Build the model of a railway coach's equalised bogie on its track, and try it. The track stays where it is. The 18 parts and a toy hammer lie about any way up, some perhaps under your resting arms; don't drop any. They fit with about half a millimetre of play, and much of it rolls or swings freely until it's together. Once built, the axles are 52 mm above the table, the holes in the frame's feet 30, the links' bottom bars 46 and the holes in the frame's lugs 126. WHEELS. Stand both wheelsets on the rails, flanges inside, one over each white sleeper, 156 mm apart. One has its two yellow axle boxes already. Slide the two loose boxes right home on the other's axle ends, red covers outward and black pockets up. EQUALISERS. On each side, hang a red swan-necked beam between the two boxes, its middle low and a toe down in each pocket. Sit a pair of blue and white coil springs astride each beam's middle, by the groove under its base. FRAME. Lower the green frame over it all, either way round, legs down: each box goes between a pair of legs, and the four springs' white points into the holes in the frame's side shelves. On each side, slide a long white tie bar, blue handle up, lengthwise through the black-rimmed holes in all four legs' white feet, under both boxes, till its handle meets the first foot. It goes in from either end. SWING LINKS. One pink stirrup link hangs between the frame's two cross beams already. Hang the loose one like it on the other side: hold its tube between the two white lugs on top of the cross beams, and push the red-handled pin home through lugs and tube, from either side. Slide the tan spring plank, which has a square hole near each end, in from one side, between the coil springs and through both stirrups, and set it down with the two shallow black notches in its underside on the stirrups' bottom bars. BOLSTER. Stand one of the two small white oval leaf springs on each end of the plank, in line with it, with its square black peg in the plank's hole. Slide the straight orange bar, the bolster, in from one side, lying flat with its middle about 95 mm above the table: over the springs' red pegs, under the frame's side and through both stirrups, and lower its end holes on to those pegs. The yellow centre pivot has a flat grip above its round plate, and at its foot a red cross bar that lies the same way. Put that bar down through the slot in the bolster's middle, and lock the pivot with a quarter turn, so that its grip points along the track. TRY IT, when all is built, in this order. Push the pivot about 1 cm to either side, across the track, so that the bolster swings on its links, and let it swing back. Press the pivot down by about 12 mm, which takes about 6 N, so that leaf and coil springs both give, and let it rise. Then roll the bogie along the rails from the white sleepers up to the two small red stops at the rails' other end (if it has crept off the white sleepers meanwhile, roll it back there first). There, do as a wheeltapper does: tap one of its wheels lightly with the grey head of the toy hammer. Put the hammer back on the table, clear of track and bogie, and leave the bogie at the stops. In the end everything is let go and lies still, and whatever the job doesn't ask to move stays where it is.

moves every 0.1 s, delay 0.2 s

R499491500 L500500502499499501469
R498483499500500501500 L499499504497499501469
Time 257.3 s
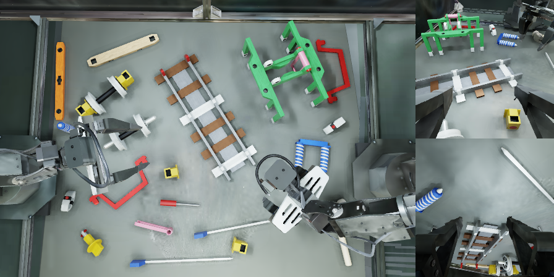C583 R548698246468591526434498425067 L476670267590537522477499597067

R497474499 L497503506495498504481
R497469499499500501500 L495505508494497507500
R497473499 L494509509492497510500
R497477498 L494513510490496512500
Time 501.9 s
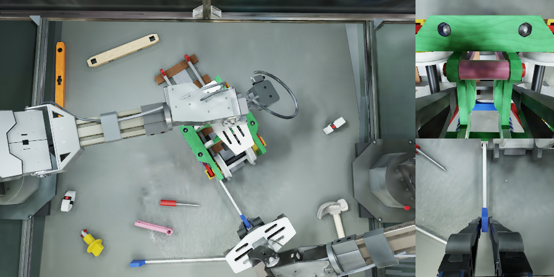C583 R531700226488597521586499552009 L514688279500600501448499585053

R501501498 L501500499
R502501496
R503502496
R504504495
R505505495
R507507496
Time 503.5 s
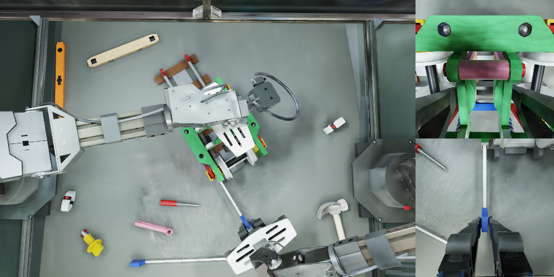C583 R531700225486597522586500551009 L514688278501600501448500585053

R502503498
R502503499
R502503499
R501502500
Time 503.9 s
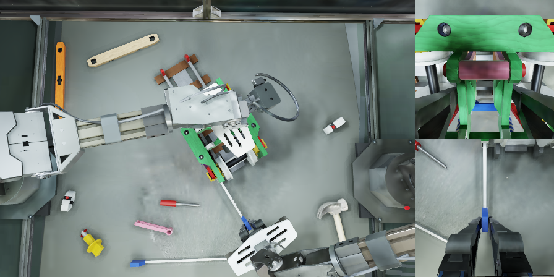C583 R532700224487597522586500552009 L514688278501600501448500585053

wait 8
R499499501
hold
hold
hold
hold
hold
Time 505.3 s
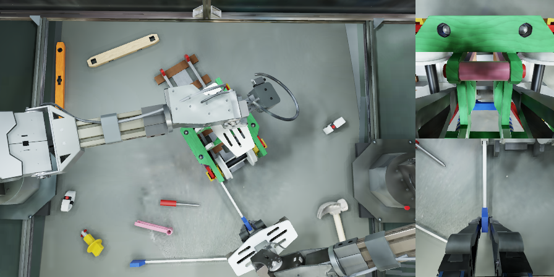C583 R532701224487597522586500552009 L514688278500600500448500585053

hold
R499498502
R499497502
R499497501
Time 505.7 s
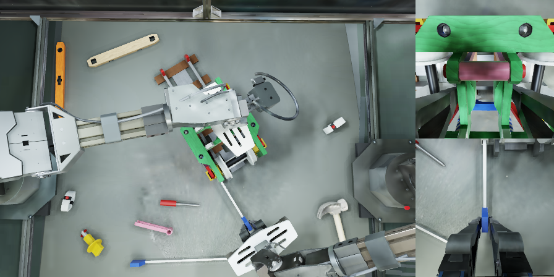C583 R532701224488597522586499552009 L514688278500600501448500585053

R498497501
R499498501
R498497501
R498497501
R498498501
R497496502
R497495502 L501500498
R496494502 L500500498
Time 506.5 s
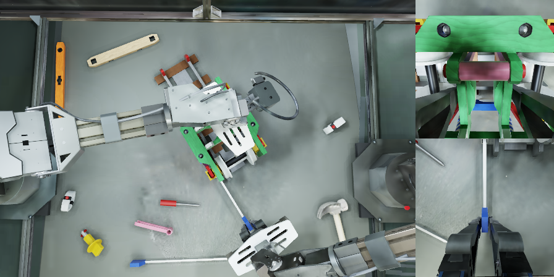C583 R532701224488597522585499552009 L514688279500600501448500585053

R496493502 L501500498
R495493502
R495493502
R495494502
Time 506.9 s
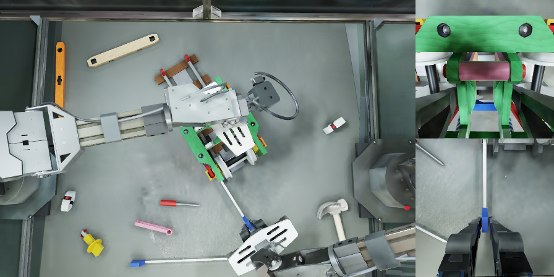C583 R533701224489597522585498553009 L514688279500600501448500585053

R495494502
R495494502
R495494502
R495494502
R495495503
R496496503
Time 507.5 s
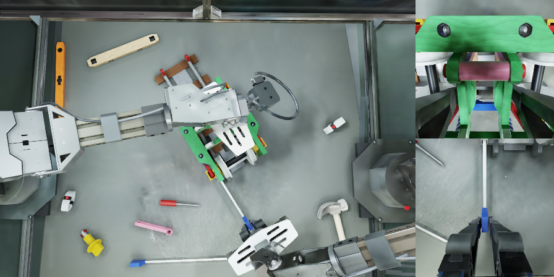C583 R532700224489597522585498552009 L514688279500600501448500585053

R496497503
R496497503
R496497503
R496497504
R496498504
R500500500500500500491
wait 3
R501500498
R502500497
R503501495
R503502494
R503503493500499501492
R504505492
R504505493
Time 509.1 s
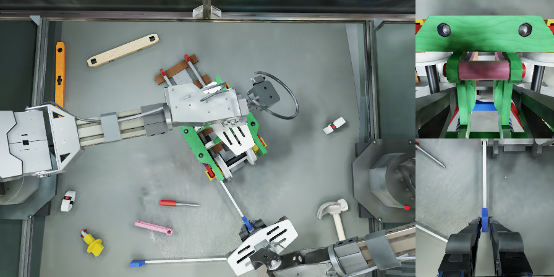C583 R532700224488597521586499551008 L514688279500600501448500585053

R505505495
R506505496
R505504495
R505505495
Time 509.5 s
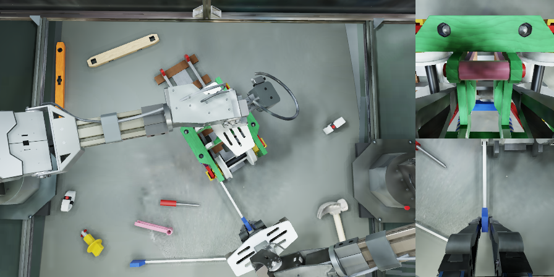C583 R532700224487597522586500551009 L514688278500600501448500585053

R505505496
R505504496
R504504496
R502503496
R502503498
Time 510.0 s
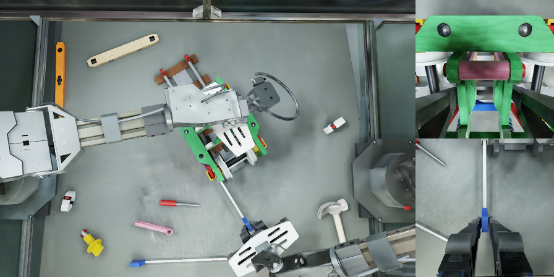C583 R532700223487597522585499552009 L514688278500600501448500585053

R502503498
R502502498
R502502499
R501502499
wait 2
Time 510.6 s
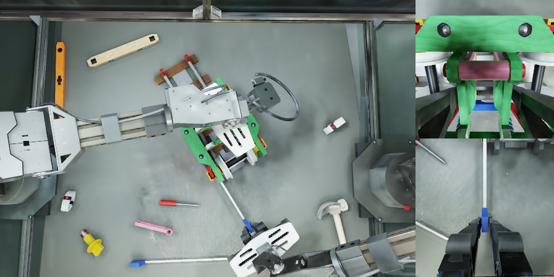C583 R533701223488597522585499552008 L514688278500600501448500585053

hold
hold
hold
hold
hold
hold
R500499501
R499498500
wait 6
R499498501
R498496502
R498497503
R498497502
R498497502
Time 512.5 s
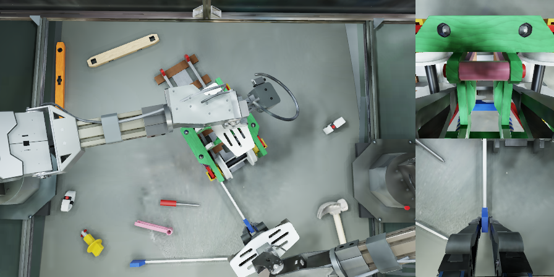C583 R533701223488597522585498553008 L514688278500600501448500585053

R498497502
R498497502
R498497502
R498495503
R497493503500501502492
R497494503
R496493503
